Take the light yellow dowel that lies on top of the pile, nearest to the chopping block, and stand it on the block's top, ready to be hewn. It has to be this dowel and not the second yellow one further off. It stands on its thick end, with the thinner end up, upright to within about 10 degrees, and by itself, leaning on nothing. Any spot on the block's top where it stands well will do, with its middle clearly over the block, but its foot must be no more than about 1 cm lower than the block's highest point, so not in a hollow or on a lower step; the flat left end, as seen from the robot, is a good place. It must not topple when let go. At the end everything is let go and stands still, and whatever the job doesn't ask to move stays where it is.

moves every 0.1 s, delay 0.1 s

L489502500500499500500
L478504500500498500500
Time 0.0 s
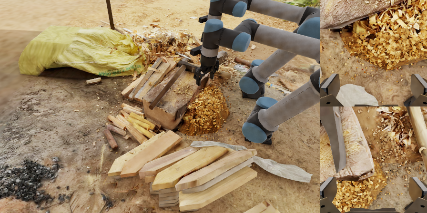C542 R581675582498600501580501560085 L561677490500600501580499560085

L456509500501496501500
L438513500501494501500
L421518500502492502500
L409521500502490502500
L402524500502490502500
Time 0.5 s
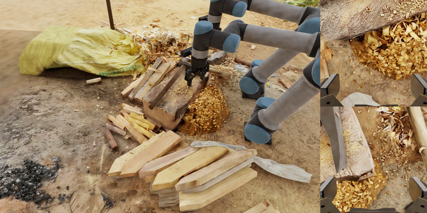C542 R581675582498600501580501560085 L547679491499600502577500564085

L399527500502489502500
L398529500502489502500
L397531499502489502500
L398532499502490502500
L399534499502490502500
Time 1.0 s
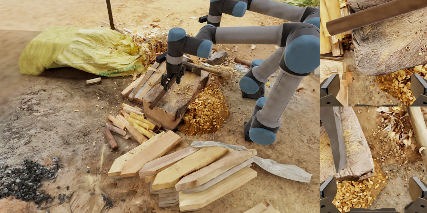C542 R581675582498600501580501560085 L517687491496600503570500572085

L407532499502490502500
L415531499502491502500
L432526499501493502500
L446521499501494501500
L464515499501496501500
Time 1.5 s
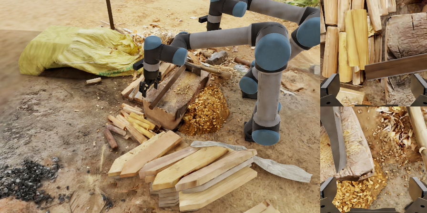C542 R581675582498600501580501560085 L490695492494600505563500578085

L478510499
L489506499
L495504499
L498503499
L499502499
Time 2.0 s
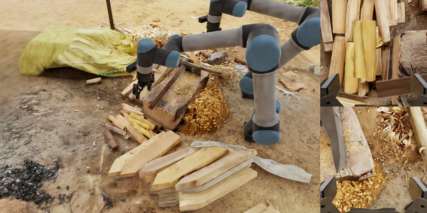C542 R581675582498600501580501560085 L483698492493600505561500580085

hold
hold
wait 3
L493500508498500499493
L485500515497499498493
L471502528493499496478
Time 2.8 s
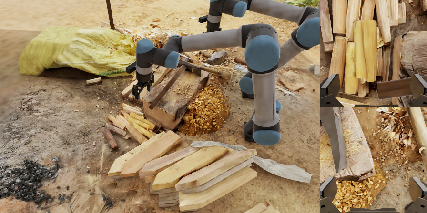C542 R581675582498600501580501560085 L482698492493600505560500580085

L460504538490498495478
L454512543486497493465
L451519545483496491468
L459534536480496489477
L467546527478496488483
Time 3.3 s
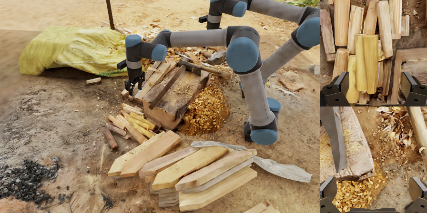C542 R581675582498600501580501560085 L471701502499600494558505581058

L479560513482497491492
L488569503487498494500
L496569496492499496500
L500565493496500498500
L502554493
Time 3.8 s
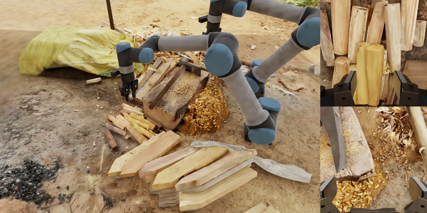C542 R581675582498600501580501560085 L464718505508597478556514582046

L503543493
L503529494
L502518496
L502511497
L501507498
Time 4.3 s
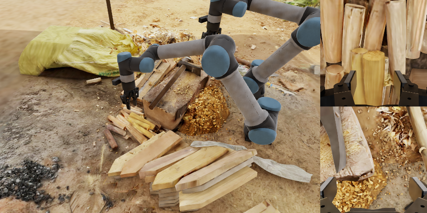C542 R581675582498600501580501560085 L464729504508597477556514582046

L501504498
L501503499
L501502499
L501502499
hold
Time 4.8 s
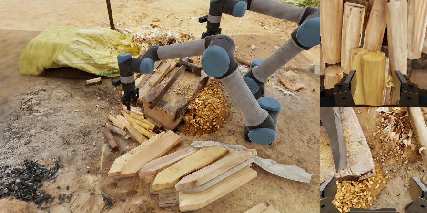C542 R581675582498600501580501560085 L465730503509597477556514581046

hold
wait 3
L500507498
L501516496
L502524494
L502530493500499500500
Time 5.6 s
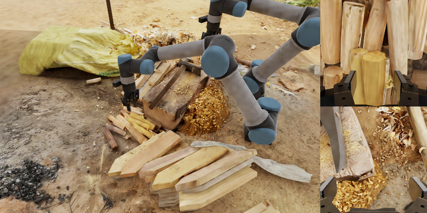C542 R581675582498600501580501560085 L465731503509597477556514581046

L502529493
L502526494
L501518495
L501512497
L501507498
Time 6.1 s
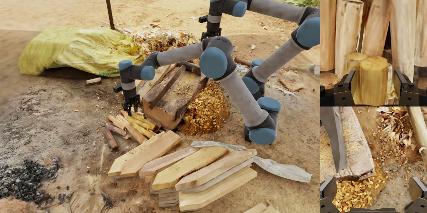C542 R581675582498600501580501560085 L465740501509597477556514582046

L500504499
L500502499500500500460
L500501499500500500460
L500500499500500500460
L500499500
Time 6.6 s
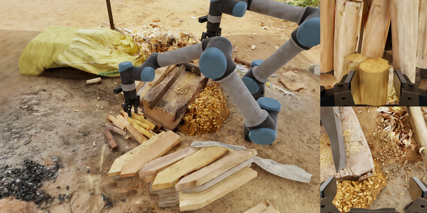C542 R581675582498600501580501560085 L465741501509597477556514582046

L497496503500500500464
L495492505500500500475
L483491514501500499475
L472490522503501499475
L463492528506502497490
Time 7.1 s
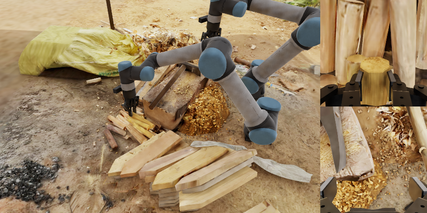C542 R581675582498600501580501560085 L464740501509597477556514582026

L458495533509503495490
L463498529510503495490
L470500524510502495490
L480501516507501497490
L488501510505501498490
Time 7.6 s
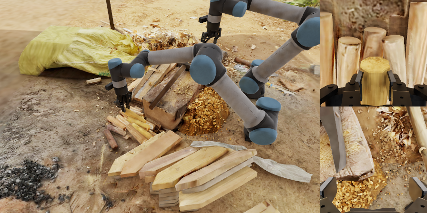C542 R581675582498600501580501560085 L454739509513598483558506581026

L493500506
L496500503
L498499502501500500523
L499499502500500500523
L502500500506500503523
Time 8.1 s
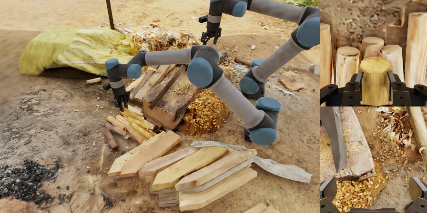C542 R581675582498600501580501560085 L451740511514598487559502581026

L504501498511499505523
L509502494523499510522
L513502491532498515507
L516503488538498518500
L518502487541498520500
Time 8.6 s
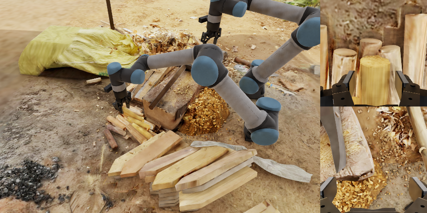C542 R581675582498600501580501560085 L453742510508600503558493581049

L517501488536499517500
L515499490530499515500
L511497493520500510500
L507497496513500507500
L505497498507500504500
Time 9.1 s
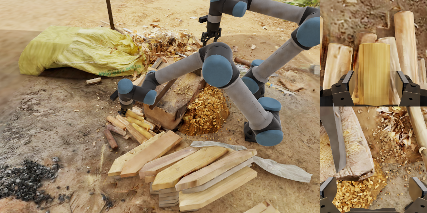C542 R581675582498600501580501560085 L457743507492592537559474576049

L503497499503500502500
L502497499
L502497499
L501497499
L501497500
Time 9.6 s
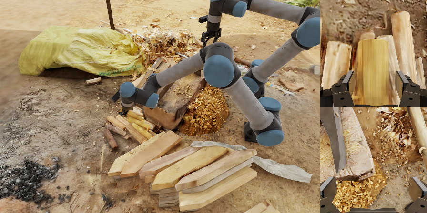C542 R581675582498600501580501560085 L457743507490591541560472575049

hold
hold
hold
hold
hold
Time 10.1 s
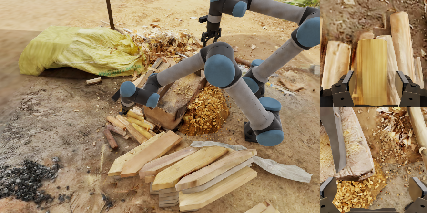C542 R581675582498600501580501560085 L458742506490591541560473575049

hold
L499501499
L498502498
L498501499
L498501499
L498500499500500500460
L499499499500500500460
L499497499500500500460
L499495499
L499495499500500500461
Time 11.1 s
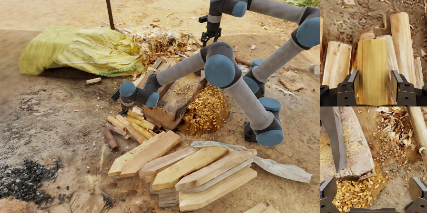C542 R581675582498600501580501560085 L457742506490591541560473575033

L499495499501500500474
L498496499501500500474
L498497499501500501474
L498497499
L498498499
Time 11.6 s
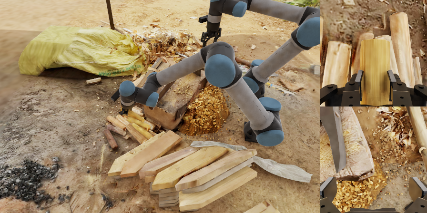C542 R581675582498600501580501560085 L457741506490591541560472575026

L499498499
hold
hold
hold
hold
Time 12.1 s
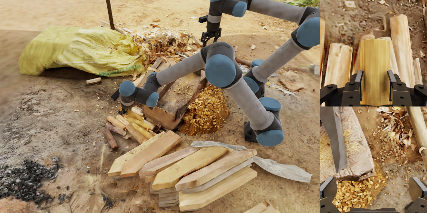C542 R581675582498600501580501560085 L457740506489590542560472575026

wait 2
L501489500
L501477500
L502461501499497493490
L502448501499493487490
L504441502498489479490
L506437502498485473490
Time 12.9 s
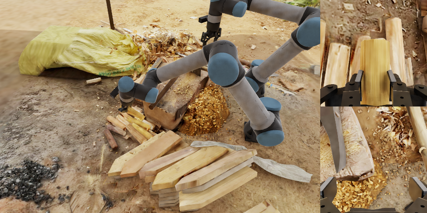C542 R581675582498600501580501560085 L458733506493591541557470577026

L510438503497483469490
L512439503497482467490
L516443504497481465490
L518447505497480463490
L521453506497479462490
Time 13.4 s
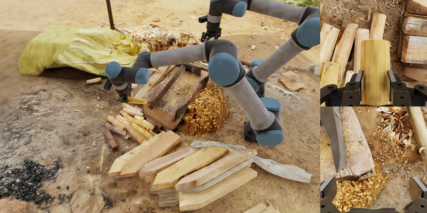C542 R581675582498600501580501560085 L460716507512591539535459584026

L524457507497479461490
L527463508497478460490
L529468509497478460490
L531474510497478459490
L533479510497478459490
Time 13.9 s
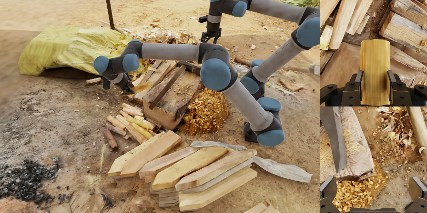C542 R581675582498600501580501560085 L467702509538582542498455589026

L534484511496478459490
L535489511496478459490
L534494512496478459490
L534498512496477458490
L531503511497478459490
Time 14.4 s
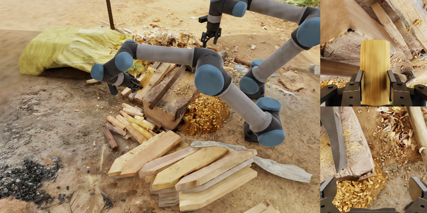C542 R581675582498600501580501560085 L478696512559563551460467586026

L529507510497478460490
L526511509497481465490
L523515508497484470490
L518518506498489479490
L514520505499493486490
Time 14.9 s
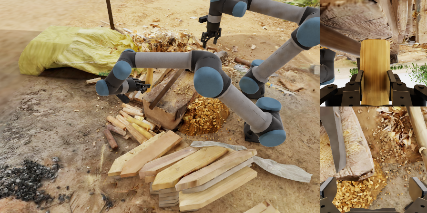C542 R581675582498600501580501560085 L487697515567538564433493574026

L509516503499496492490
L505511502500498496490
L503506501
L501503500
hold
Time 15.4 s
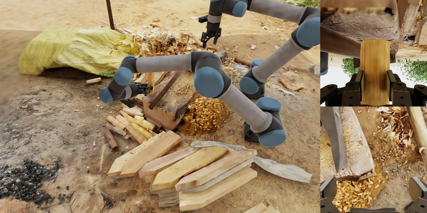C542 R581675582498600501580501560085 L490702516567532567429499571026

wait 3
L499504500499500500490
L499508500498500501490
L499511500
L499513500
L499511500
